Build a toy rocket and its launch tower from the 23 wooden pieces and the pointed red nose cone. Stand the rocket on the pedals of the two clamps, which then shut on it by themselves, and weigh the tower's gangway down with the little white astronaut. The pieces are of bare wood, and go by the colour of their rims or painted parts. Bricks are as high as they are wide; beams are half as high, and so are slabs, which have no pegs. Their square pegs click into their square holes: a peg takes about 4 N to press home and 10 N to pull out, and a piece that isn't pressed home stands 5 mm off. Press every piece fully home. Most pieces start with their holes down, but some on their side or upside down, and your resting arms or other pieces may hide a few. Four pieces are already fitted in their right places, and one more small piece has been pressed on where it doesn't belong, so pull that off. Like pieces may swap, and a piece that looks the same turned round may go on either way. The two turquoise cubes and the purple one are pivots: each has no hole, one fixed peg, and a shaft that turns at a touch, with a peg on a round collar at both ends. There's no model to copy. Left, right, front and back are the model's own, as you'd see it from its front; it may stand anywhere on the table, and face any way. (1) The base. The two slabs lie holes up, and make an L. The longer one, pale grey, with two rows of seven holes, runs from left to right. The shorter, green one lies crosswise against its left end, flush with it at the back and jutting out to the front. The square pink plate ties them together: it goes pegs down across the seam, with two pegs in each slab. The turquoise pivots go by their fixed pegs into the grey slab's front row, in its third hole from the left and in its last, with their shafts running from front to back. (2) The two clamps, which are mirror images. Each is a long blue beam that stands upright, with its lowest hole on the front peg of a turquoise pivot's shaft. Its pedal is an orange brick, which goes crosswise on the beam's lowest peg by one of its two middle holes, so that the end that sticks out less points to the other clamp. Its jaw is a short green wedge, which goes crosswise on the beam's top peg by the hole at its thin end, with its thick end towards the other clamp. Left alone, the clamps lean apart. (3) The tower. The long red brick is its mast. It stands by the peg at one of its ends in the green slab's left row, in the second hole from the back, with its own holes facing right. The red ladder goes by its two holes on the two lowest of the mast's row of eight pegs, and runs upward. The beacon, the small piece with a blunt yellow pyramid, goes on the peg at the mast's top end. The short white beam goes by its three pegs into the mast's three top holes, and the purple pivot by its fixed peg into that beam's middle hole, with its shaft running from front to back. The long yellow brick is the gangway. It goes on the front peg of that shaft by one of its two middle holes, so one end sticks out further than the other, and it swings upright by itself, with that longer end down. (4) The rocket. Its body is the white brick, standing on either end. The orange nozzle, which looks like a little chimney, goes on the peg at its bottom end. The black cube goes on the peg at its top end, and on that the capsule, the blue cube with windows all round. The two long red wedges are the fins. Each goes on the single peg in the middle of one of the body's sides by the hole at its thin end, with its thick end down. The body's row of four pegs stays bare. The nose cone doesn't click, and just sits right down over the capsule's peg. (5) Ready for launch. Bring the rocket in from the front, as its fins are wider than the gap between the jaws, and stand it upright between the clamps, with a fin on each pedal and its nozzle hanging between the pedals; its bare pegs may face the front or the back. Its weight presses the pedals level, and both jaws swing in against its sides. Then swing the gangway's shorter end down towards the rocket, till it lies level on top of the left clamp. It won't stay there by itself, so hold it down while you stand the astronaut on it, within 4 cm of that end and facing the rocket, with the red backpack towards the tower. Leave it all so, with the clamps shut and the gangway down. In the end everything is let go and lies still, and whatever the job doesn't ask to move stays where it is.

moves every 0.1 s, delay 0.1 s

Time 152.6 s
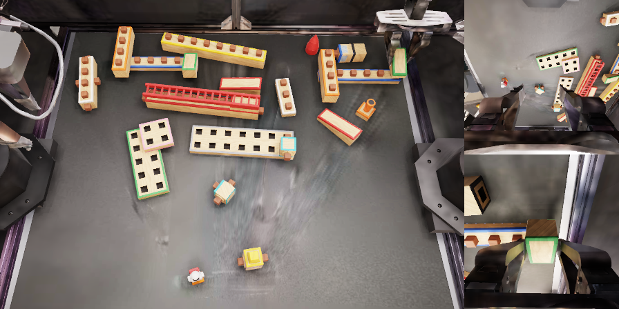C566 R595671386501596472400501502031 L429612312531595500501500600050

R497497500
R497498500
R497498500
R499497502
R499498501
R500498501
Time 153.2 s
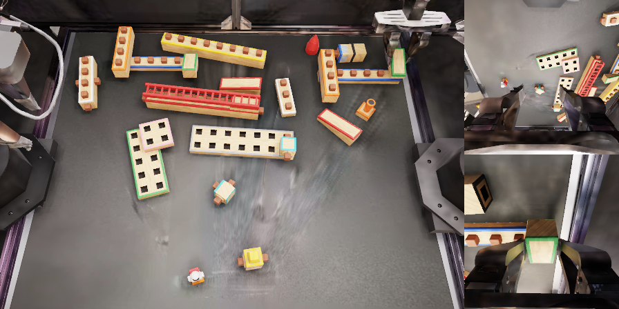C566 R594671386501596473400502501031 L429612312531595500501500600050

R500498501
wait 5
R500498502502499500490
R500498504503500500490
R500499503
hold
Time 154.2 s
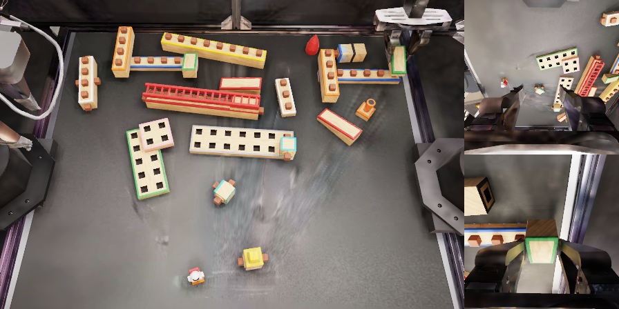C566 R594670387501597475400502501031 L429612312531595500501500600050

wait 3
R501502499
R500502500
R500502500
R500503500
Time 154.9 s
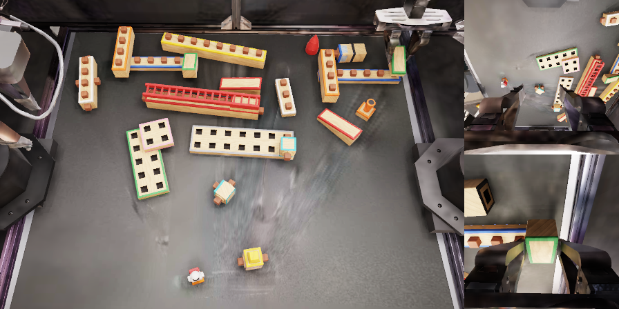C566 R594670387501597476400502501031 L429612312531595500501500600050

R500503500
R500503499
R500504499
R500504499
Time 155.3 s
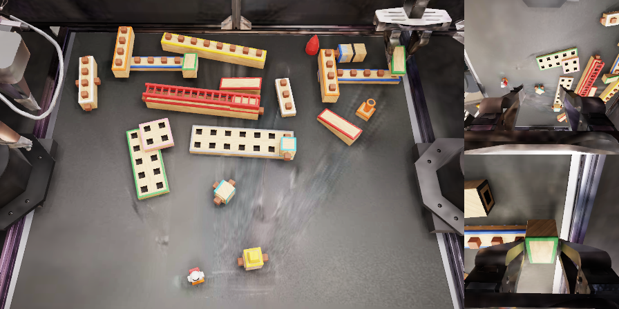C566 R594670387501597476400501501031 L429612312531595500501500600050

R500504499
R501504499
R500505498
R501505498
R501505499
R501505499
R500505499
R500505499
R501505499
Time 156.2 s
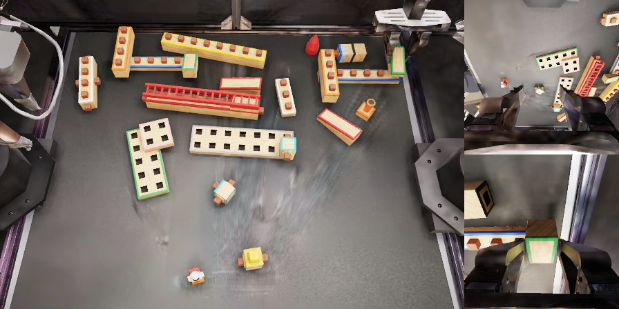C566 R594671387501597476400502501031 L429612312531595500501500600050

R500503500
R500503499
R500500500
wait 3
R500496501
R500492501
R501489502501500501490
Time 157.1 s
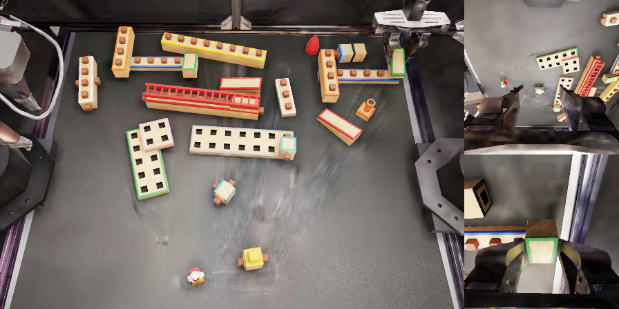C566 R595672386502597475400502501031 L429612312531595500501500600050

R500487505502500502490
R500488507503500502490
R500490508503500502490
R500493507503501502490
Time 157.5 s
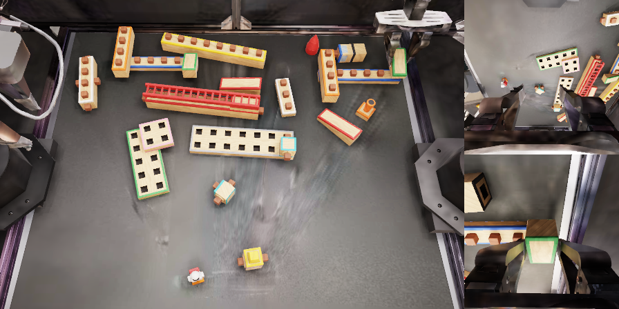C566 R595670386502596473400502501031 L429612312531595500501500600050

R501495507503501501490
R501496507503501501490
R501497506503501501490
R501497506
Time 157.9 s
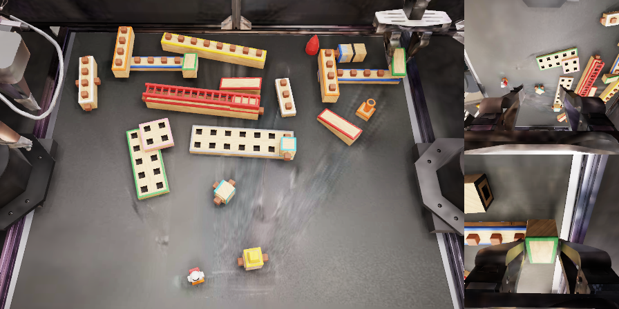C566 R594671386501597474400501501031 L429612312531595500501500600050

R501497505
R501496505
R502497504
R502497503
R502496504
R501496503
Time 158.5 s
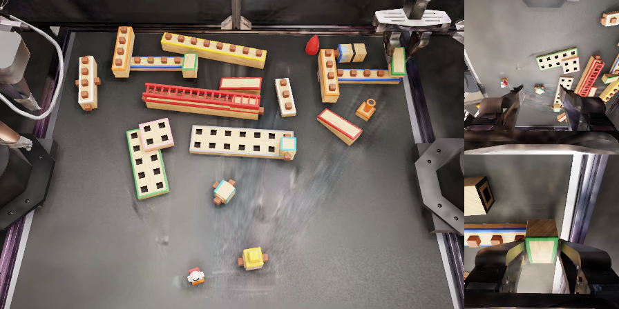C566 R594671386501597475400501501031 L429612312531595500501500600050

R501497503
R500497502
R500498502
R500498502
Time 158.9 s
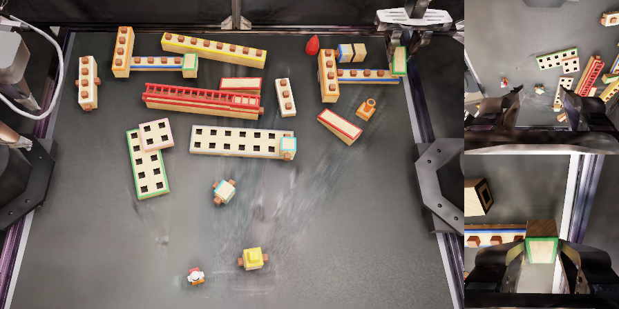C566 R595670387500597475400501502031 L429612312531595500501500600050

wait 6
R499501500
R498501500
hold
R498501500
R499503499
R499504499
R499504499
R499504498
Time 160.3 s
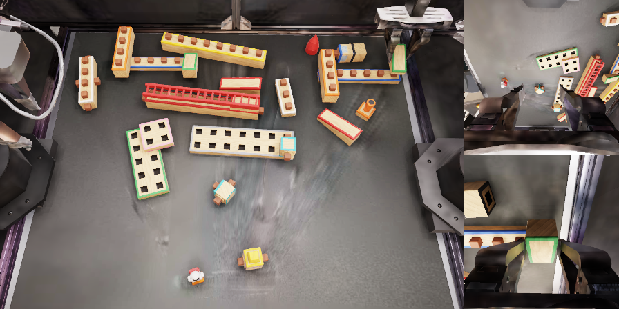C566 R595670388500597477400500502031 L429612312531595500501500600050

R499505498
R500505498
R499506497
R500506497
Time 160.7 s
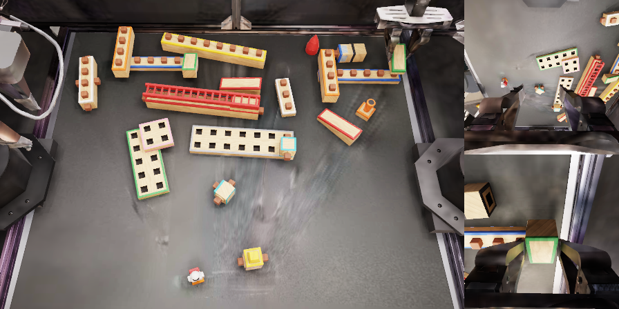C566 R594670388500597477400500502031 L429612312531595500501500600050

R499506497
R500507497
R500507496
R500506497
R500505496
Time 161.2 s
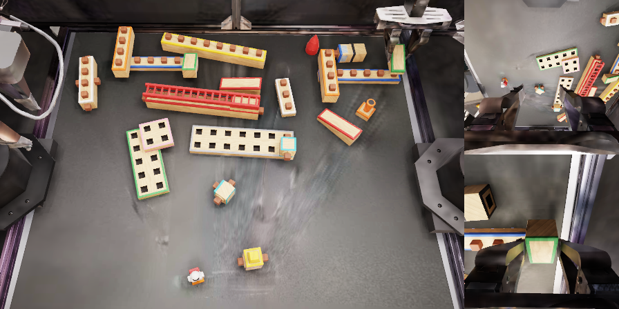C566 R594671388500597477400500502031 L429612312531595500501500600050

R500505497
R500504497
R500503498
R500502498
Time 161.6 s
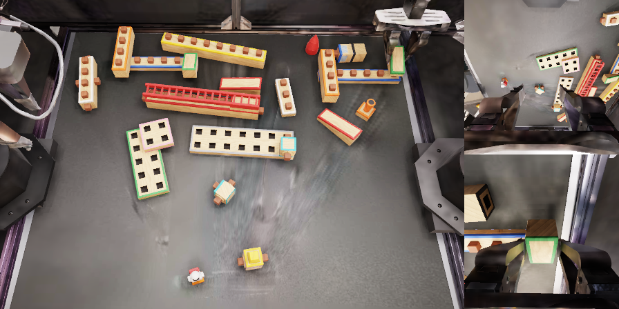C566 R594672388500597477400500502031 L429612312531595500501500600050

R500502498
R500500500
R500500500
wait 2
R501497500
R501493500
R500491499
R501489500
